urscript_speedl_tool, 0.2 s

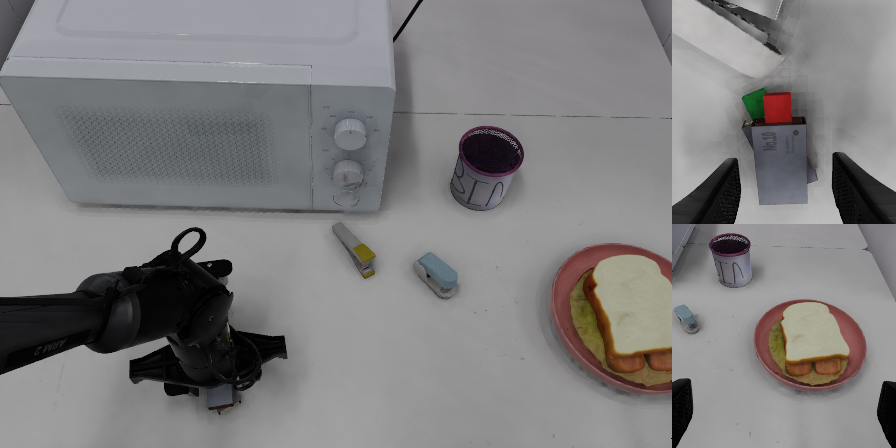R 332 455 102, 6 52 85, 100 -3 -5, 100. L -122 671 232, -1 100 1, 98 0 18, 50. Camera 708, 2 83 56, 100 -2 0

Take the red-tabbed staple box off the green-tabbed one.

speedl(in_tool([0.000, 0.000, 0.000, 0.00, 0.00, 0.00]), a=5) # right
rq_move(0) # right
speedl(in_tool([-0.001, -0.001, 0.014, 0.00, 0.00, 0.00]), a=5) # left
rq_move(127) # left
